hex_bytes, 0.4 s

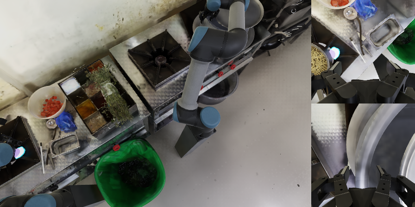R 358 999 1052, 0 100 0, 97 0 23, 52. L -686 894 183, 1 100 2, 97 -1 -24, 85. Camera 1214, 0 92 39, 100 0 0

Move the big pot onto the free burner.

8177C686B7F78097FE845800800800800800800003
